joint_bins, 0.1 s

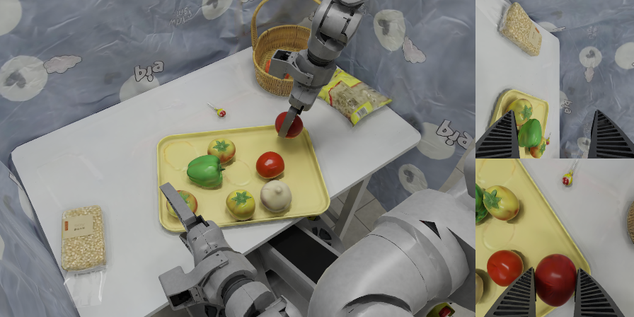R joints 29 -45 -127 -108 138 -48 -36, 482 -142 95, 16 9 -98, 50 -87 0, 67. L joints 154 -17 -12 -163 -97 22 25, 361 248 185, 93 -3 -38, 38 0 93, 119. Camera -46 379 906, 50 -34 -80, -56 -83 0

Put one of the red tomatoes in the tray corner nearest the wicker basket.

124 127 127 129 122 129 131 131 128 128 128 128 128 128 128 253
